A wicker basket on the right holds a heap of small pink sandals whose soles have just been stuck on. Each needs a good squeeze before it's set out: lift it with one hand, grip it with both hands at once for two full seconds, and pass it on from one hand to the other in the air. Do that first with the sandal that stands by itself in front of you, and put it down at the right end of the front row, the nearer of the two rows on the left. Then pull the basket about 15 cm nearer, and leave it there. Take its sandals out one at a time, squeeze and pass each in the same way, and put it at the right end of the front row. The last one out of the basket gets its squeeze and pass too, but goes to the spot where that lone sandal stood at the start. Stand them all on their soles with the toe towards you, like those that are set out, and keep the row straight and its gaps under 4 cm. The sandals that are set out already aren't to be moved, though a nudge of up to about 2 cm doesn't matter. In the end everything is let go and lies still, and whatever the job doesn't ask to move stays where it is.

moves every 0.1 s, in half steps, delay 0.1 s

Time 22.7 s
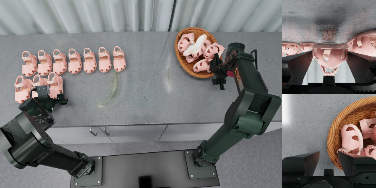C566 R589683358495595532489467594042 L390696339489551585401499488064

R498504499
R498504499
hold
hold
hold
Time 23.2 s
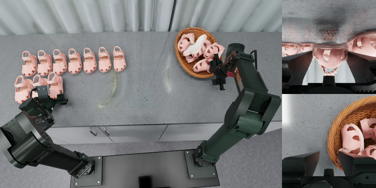C566 R589684358495595532490467594042 L390696340489551585401499488064

hold
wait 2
R498516508 L499510502501500502500
R497530512 L499516504
R497534512 L499516504
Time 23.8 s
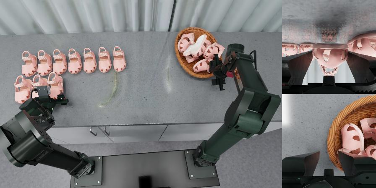C566 R589686359495594532490467594042 L390698340489551586401499488064

R499526512 L499510504
R501520511 L498510501
R500518508 L498510499
R500516506 L500508500
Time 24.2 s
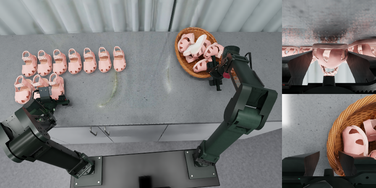C566 R588691361495594532490467594042 L390700340489550586401499488064

R501512504 L498506499
R501512504498500499494 L498506499
R501514504498500499494 L498506499
R501514504501500498492 L498506499
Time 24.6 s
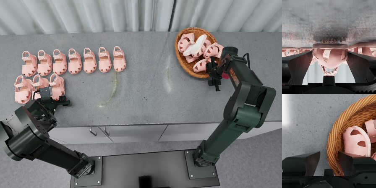C566 R588693362494595532490468594038 L390701340489550586401499488064

R500504506501500498488 L498504499501500502520
R501502502501502498488 L498502499501500502520
R504500501499502498488 L500500500499500502513
R504500499499500498488
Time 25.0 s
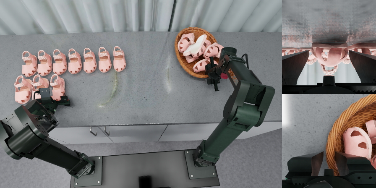C566 R588694363494594533490467594023 L390702340489549586401498488082

R503502495498500499488
R503502495498500499490
R503502495498500499494
R503502495498500499494
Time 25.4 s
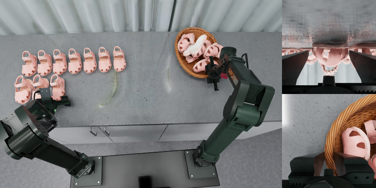C566 R588694363495594533490467594019 L390702340489550586401498488083

R503502497498500499494
R502502499499502498504
hold
hold
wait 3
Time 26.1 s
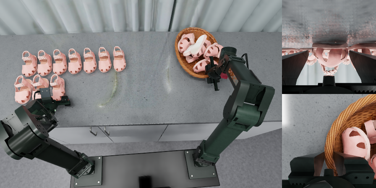C566 R588694363495594533490467594019 L390702340489550586401498488083

hold
hold
R503500488500500500490 L502492484
R504500478 L504482470
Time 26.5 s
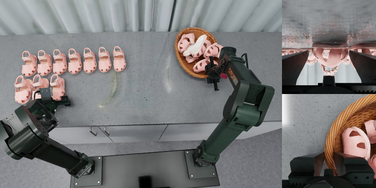C566 R588694363495594533490467594019 L390702339489550586401498488083

R504500462 L509470457
R502500451 L518464453
R501500440 L531458461
R500500436 L539454469
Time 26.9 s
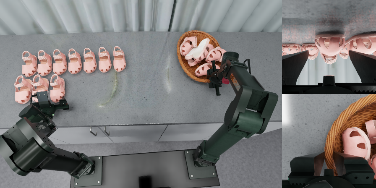C566 R589694355497595532491467594019 L392695332487550586401497487083

R498500435 L542456480
R496498437501496504490 L543460486
R494498436501494504490 L538468489
R493498440503494505490 L529474493
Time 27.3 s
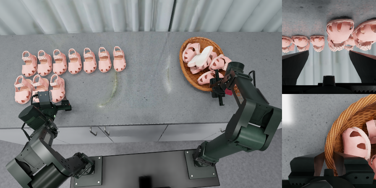C566 R591694342498595532492468594019 L399686328488549586401496489083

R491498463503494505490 L517488496
R489496470503494505490 L511492497
R489496470502494507490 L509492498
R491496471504494507490 L509490498
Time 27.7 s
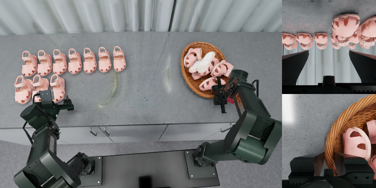C566 R592694333499595531492469595019 L403683328489550586401497489083

R489496485505494505490 L504494499
R486496490505494505490
R488496491504494507490
R488496489505494505490
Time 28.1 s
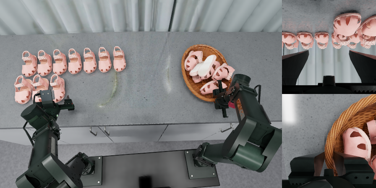C566 R592694329499595531491469595018 L404682327489550586401497489083

R488496489505496505490
R487496493505496505490
R489496495504494507490
R489496493504494507490
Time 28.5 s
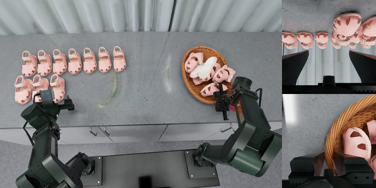C566 R592694326499595531491469595018 L404682327489550586401498488083

R489496495505496505490
R485496500505496505518
R486496505505496505518
R488496507505496505513
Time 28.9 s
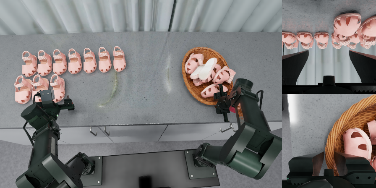C566 R592695323498595530491470595028 L404682327489550586401498488083

R493492513507496504500
R493492513507496504500
R493492513507496504500
R496494509505496503500
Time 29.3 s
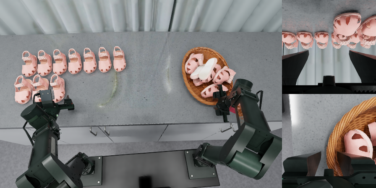C566 R591695324496595531491469595035 L404682327489550586401498488083

R498496506
R499496504
hold
hold
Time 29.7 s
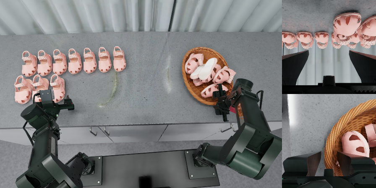C566 R591694324495595532490468594035 L404682327489550586401498488083

hold
R502480494499498496500
R501460488496496493500
R497446497490488481500
R490446506482482473500
R485448517479478468500
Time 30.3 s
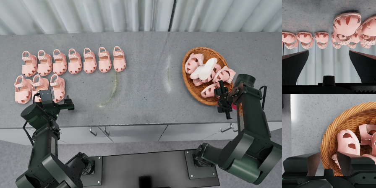C566 R590686325500595530483470594035 L404682327489550586401498488083

R486450521480480466500
R486452523480482466500
R487454526481482468500
R489456528481484468540
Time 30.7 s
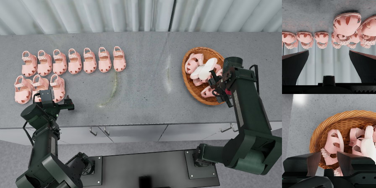C566 R586675332516596522463485592035 L404682327489550586401498488083

R486458529482482466540
R488462530480482464534
R486468531480482464515
R488474532480482464505
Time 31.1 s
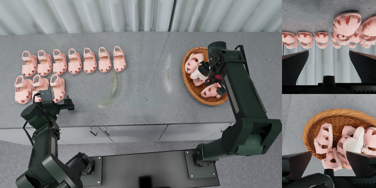C566 R582667340532593516450502586080 L404682327489550586401498488083

R490478532480480464500
R489486534480480464500
R487490534480480464500
R487498536481478462500
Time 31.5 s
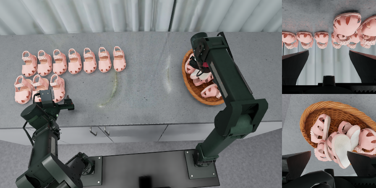C566 R578664348549587512441522578082 L404682327489550586401498488083

R489502536481478462500
R492506537481478462500
R494508538483478462500
R501504521488486474500
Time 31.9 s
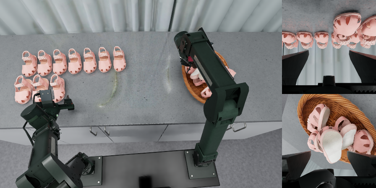C566 R574665356564576513437542565082 L404682327489550586401498488083

R506506518490488477500
R507506520490488475500
R506508518491490479500
R507508514492490483500
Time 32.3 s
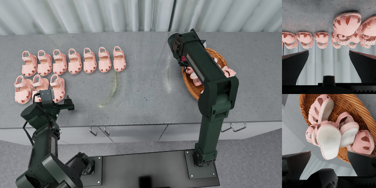C566 R574667360572568513438555556082 L404682327489550586401498488083

R511506513494492484500
R515510512494494484500
R514512508495494486500
R515510504495496488500
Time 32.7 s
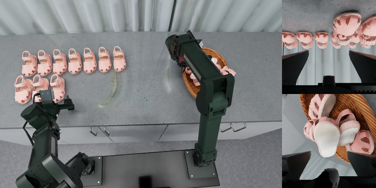C566 R575669363576563515439561551082 L404682327489550586401498488083

R515508504496496491500
R516508502496498491500
R512506501498498493500
R508502500500500494500
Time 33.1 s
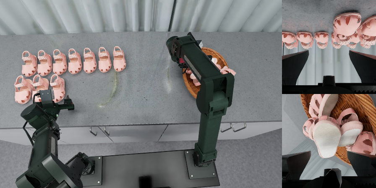C566 R576670364578561516440564548082 L404682327489550586401498488083

R506502500
R505500497
R505500497
R505500497
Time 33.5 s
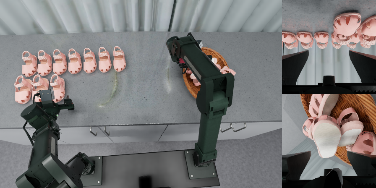C566 R577670364578560516440564548082 L404682327489550586401498488083

R505500497
R502502499
hold
hold
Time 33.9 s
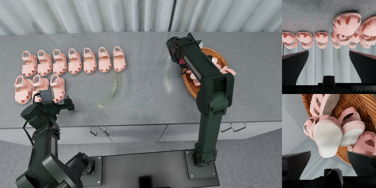C566 R577670364579559516441565548082 L404682327489550586401498488083

hold
hold
R514510502
R528518505
R533520507498498499500
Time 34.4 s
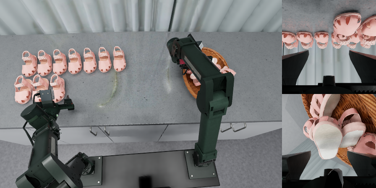C566 R579672363579559515442566548082 L404682327489550586401498488083

R529514508
R521512507
R517508506
R513506505
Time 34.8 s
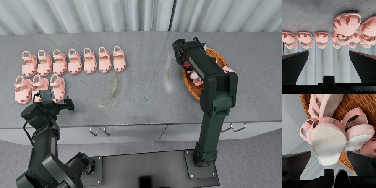C566 R584676364580559515442566547082 L404682327489550586401498488083

R513504505
R511504505
R512504503501500498494
R512506503501498498494
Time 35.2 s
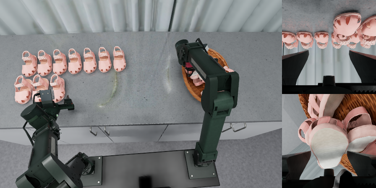C566 R587678365580558515442567547082 L404682327489550586401498488083

R507502504500498500490
R503500503500498500488
R499496502500500500488
R499496502500500500488
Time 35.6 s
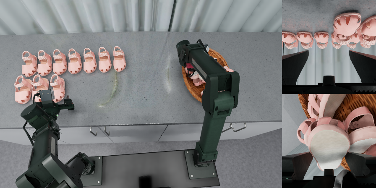C566 R588679365580558515443567547067 L404682327489550586401498488083

R499496502500500500488
R499496502502500501488
R499498502502500501488
R499498502500500500488
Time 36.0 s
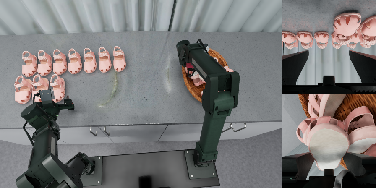C566 R588678365580558515443567547060 L404682327489550586401498488083

R499498502500500500494
R500498500500500500494
R500502500500500500494
R500502500500500500504
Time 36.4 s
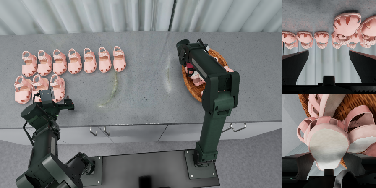C566 R588678365580558515443567547059 L404682327489550586401498488083

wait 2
R498478506 L514498504499498489500
R498454514 L527494507499496481500
R484442514502500517500 L541490509497494470500
R471448507502500532500 L547490508495494464500
R455466499502500542500 L551492509494492459500
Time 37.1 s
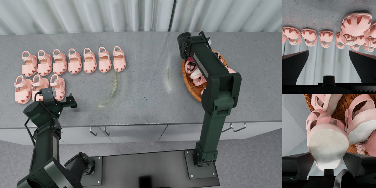C566 R586670368577562517439563549059 L410680329494551586401510487083

R448476495503500544500 L554492508492492459500
R442484493502500546500 L554490508492492459500
R440488493504500547500 L551490509494492459500
R437490494502500546500 L551490509494492459500
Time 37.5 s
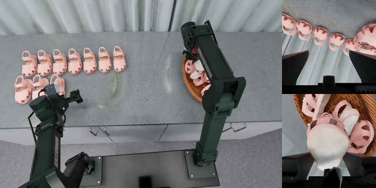C566 R578665368558579518425544550059 L420677331504554584407533483083

R435490496502500546500 L551490509494492459500
R434492493502502546500 L553488512494492459500
R434494493501502546500 L553486512494492459500
R433490495501500546500 L553486512494492461500
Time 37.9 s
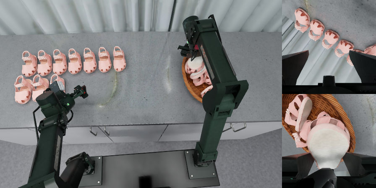C566 R567663367535592519417521552059 L430675334514555582420555478083

R431490495500500548500 L553486510494492461500
R432494493500500548500 L553486510494492459500
R432492493500500548500 L551486511494492459500
R431490495500498548500 L552482514496494460500
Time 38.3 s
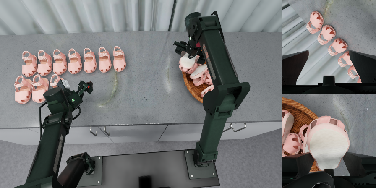C566 R556662366508598519415497552059 L440673335525553581437572472083

R431492496498498547500 L552480516497494462500
R431492496496498547500 L552480516497492462500
R431492495496498547500 L550480515498492460500
R429494494496498547500 L550482515496492460500
